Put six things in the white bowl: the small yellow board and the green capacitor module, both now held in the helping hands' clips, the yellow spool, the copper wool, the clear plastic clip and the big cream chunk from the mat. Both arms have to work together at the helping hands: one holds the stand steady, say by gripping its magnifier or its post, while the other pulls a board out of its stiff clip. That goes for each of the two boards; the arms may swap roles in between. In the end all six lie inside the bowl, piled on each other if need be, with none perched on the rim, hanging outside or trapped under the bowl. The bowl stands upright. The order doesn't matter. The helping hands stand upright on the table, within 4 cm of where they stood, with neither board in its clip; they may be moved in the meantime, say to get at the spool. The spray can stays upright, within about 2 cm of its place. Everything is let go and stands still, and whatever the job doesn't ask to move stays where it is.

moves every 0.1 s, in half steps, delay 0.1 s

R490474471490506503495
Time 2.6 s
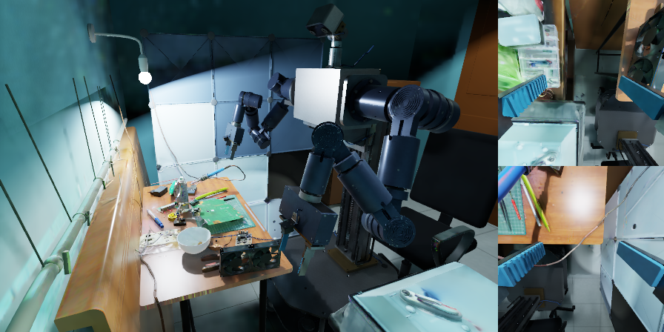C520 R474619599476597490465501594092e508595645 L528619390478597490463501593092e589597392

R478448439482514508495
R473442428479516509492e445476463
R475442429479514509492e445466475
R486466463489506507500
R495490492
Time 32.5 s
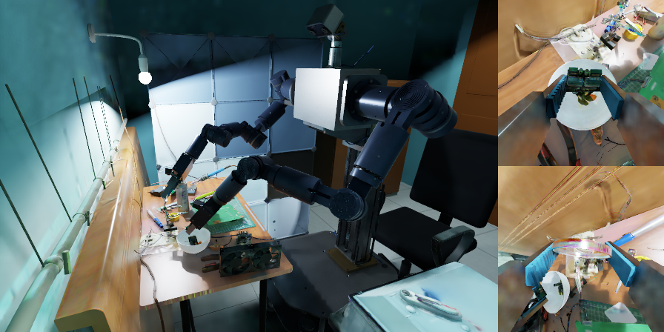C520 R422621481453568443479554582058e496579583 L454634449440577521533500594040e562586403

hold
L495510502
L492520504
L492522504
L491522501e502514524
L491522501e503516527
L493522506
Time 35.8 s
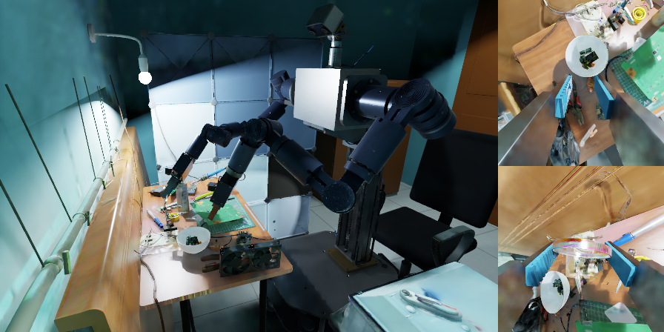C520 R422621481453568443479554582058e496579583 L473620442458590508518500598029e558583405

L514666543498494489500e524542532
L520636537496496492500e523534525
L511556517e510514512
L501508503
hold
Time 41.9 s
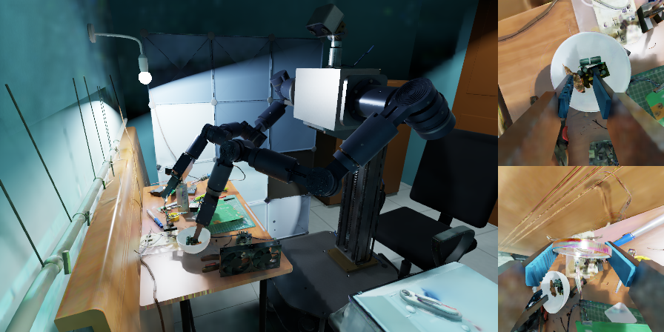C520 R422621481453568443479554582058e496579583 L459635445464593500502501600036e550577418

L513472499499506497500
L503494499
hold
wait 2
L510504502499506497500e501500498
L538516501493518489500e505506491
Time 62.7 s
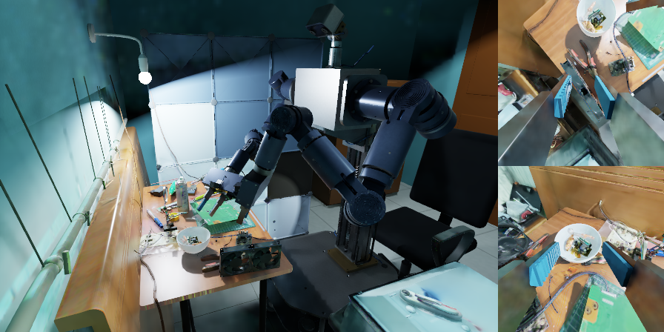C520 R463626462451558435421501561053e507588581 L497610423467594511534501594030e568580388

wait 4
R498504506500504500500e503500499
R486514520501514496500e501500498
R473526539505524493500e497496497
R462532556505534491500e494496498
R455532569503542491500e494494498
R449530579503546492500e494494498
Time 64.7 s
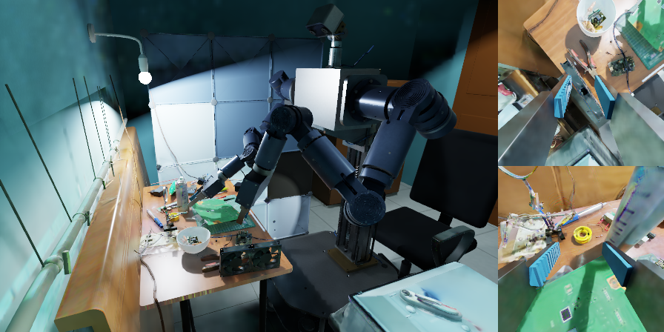C520 R441636501423563487488507599053e505585580 L497610423467594511534501594030e568580388

hold
R492506499
R484512496
R484514496
R484514498
R482514498
R482514496
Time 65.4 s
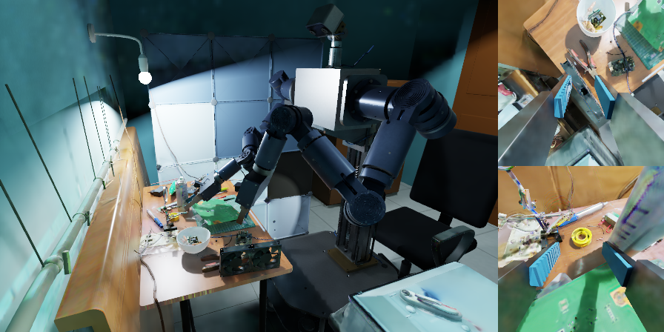C520 R436640501423562487488506599053e505585579 L497610423467594511534501594030e568580388

R482514496
R482514498
R482514498
R482514496
R484514496
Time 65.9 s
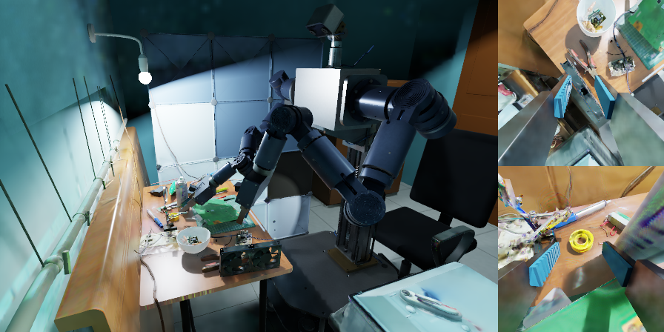C520 R431644500423562487488506599053e506583577 L497610423467594511534501594030e568580388

R484514498
R482514498
R482514496
R484514496
R485512494
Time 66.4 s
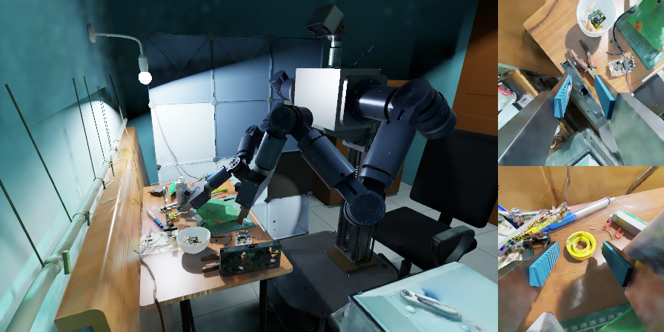C520 R426648500423562487488506599053e508581573 L497610423467594511534501594030e568580388

R485512494
R487510495
R494506498500500500480e501492492
R501500498498500499480
R498500499500500500491
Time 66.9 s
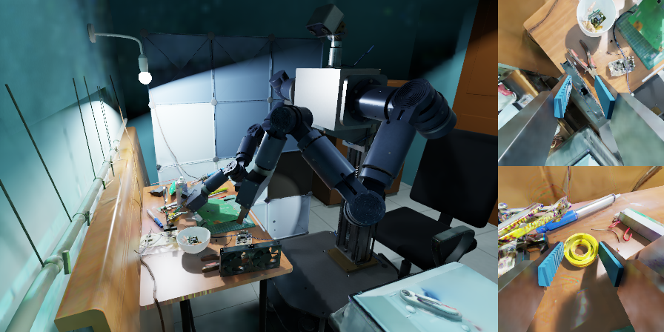C520 R424650498423562486488507599043e509580570 L497610423467594511534501594030e568580388

R497500501500500500491
R502500501500500500491
R511490504
R525480503
R530476507
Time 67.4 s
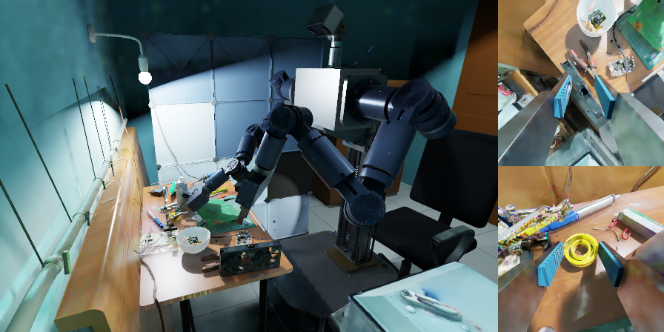C520 R427647498423562486488507599043e507580573 L497610423467594511534501594030e568580388

R533474510
R533472510
R533472508
R533472508
R536472507
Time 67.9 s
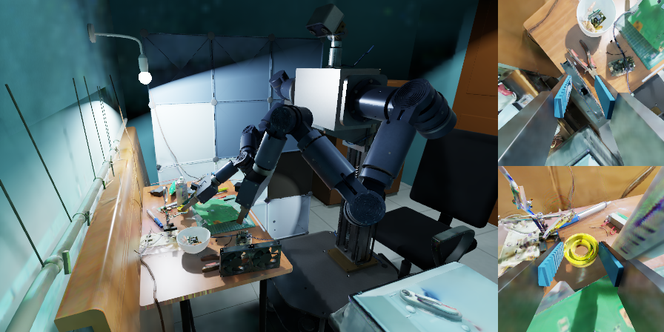C520 R436639500423562486488507599043e503583579 L497610423467594511534501594030e568580388

R540470508
R543466510
R535454479500490500490
R529442449502478501490
R523436432501474503490
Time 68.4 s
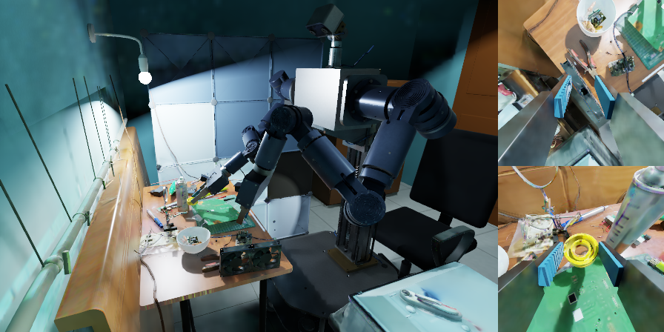C520 R446628496424562481480505598043e502583580 L497610423467594511534501594030e568580388

R520436424499472502490
R511464457500484500490
R503492492
hold
hold
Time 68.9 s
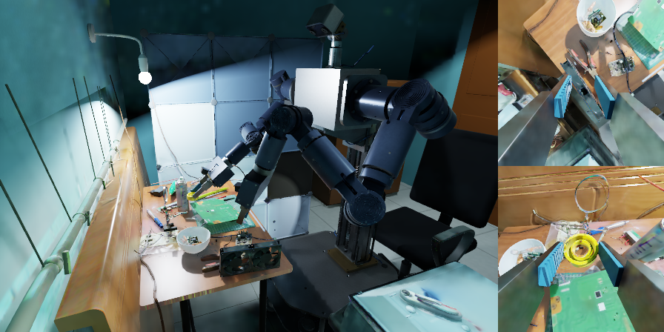C520 R448620486427562472468505595043e500578577 L497610423467594511534501594030e568580388

hold
R500502494500496500490e500500500
R504512478503488499490e498498499
R508522460505478498490e497494497
R511528447507468498490e495492496
R517534438507462498490e493490495
R519534432505460498490e493488495
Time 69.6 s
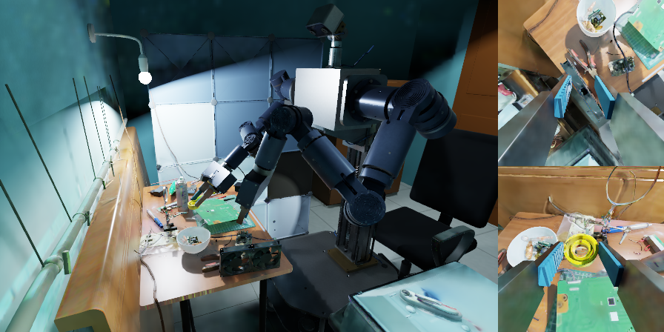C520 R452627475436565458446501584043e499577577 L497610423467594511534501594030e568580388

R519528432502458501490e493488495
R520520435499458502490e493488495
R518514440499462502490e494488493
R514506450497468503490e496488494
R511498459494472504490e494492498
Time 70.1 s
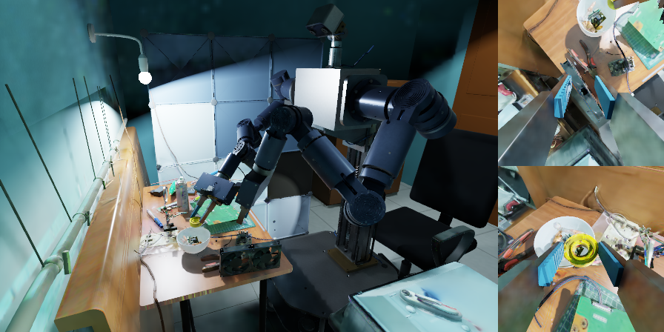C520 R456632458455564438419499558043e498574576 L497610423467594511534501594030e568580388

R507496470494480504490e496494499
R504498484497490501490e498496499
R502498494e498498499
hold
hold
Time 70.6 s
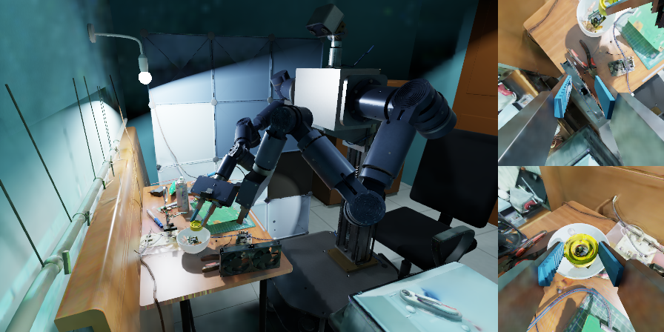C520 R457632454460562432413499550043e497573575 L497610423467594511534501594030e568580388

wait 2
R497510497
R496520492
R497522490
R497520490
R499522491
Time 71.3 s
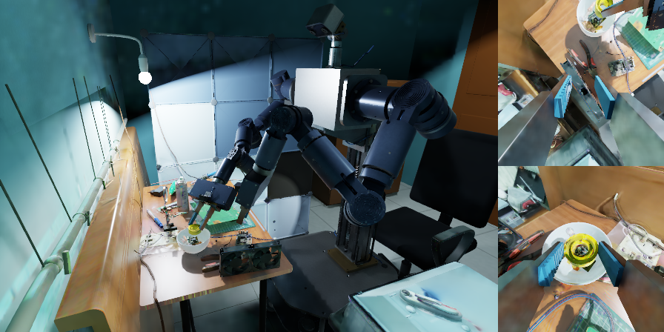C520 R455635452460562432413499550043e500573572 L497610423467594511534501594030e568580388

R499522491
R500512496498500499514
R501502498498500499509
hold
hold
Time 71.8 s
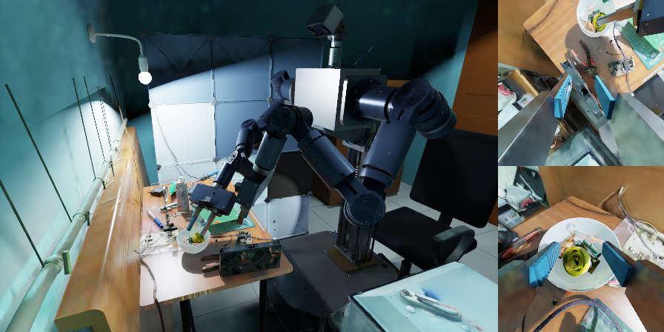C520 R456638451460561432413499550053e502574571 L497610423467594511534501594030e568580388

hold
R502478511500502500505
R505456521500504500505
R498456535498510499524
R494464545494514498523e485528546
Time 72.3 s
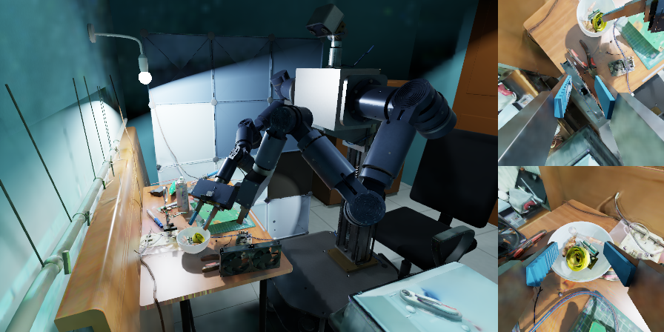C520 R457631455458561432415501553074e499574575 L497610423467594511534501594030e568580388

R494482528498508499506e499522527
R497500508
hold
hold
hold
